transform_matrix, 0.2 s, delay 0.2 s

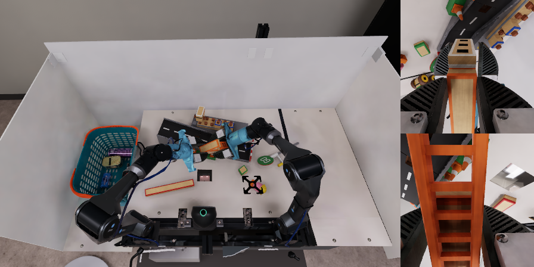R 320 -7 119, 4 73 -68, -89 -28 -35, 47. L 271 42 196, 44 -63 -64, 90 27 34, 31. Camera -196 35 1006, 56 2 -83, 0 -100 -2
right matrix: 0.451 -0.891 0.040 0.320 -0.621 -0.282 0.731 -0.007 -0.641 -0.355 -0.681 0.119; gripper: 0.047
left matrix: 0.041 0.899 0.437 0.271 0.730 0.272 -0.628 0.042 -0.683 0.345 -0.644 0.196; gripper: 0.031

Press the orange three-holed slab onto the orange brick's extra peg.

right matrix: 0.452 -0.892 0.032 0.318 -0.620 -0.288 0.730 -0.007 -0.642 -0.349 -0.683 0.118; gripper: 0.049
left matrix: 0.046 0.897 0.439 0.270 0.727 0.271 -0.631 0.042 -0.685 0.348 -0.640 0.198; gripper: 0.000
